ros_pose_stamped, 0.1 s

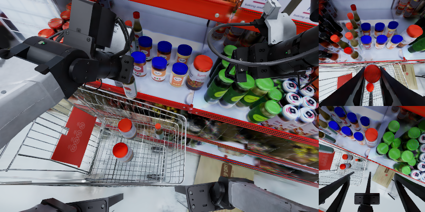R 277 -269 311, 45 2 -89, 2 -100 -1, 98. L 383 37 237, 63 -29 -72, -41 -91 0, 32. Camera 61 -9 583, 45 -11 -88, -12 -99 6
right_pose: {position: {x: 0.2767, y: -0.2689, z: 0.3107}, orientation: {x: -0.973, y: -0.010, z: -0.230, w: 0.008}}
right_gripper: {position: 0.0982}
left_pose: {position: {x: 0.3830, y: 0.0368, z: 0.2366}, orientation: {x: 0.907, y: -0.196, z: 0.364, w: 0.079}}
left_gripper: {position: 0.0319}

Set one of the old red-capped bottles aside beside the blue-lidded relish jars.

left_pose: {position: {x: 0.3861, y: 0.0022, z: 0.2654}, orientation: {x: 0.885, y: -0.200, z: 0.408, w: 0.100}}
left_gripper: {position: 0.0000}
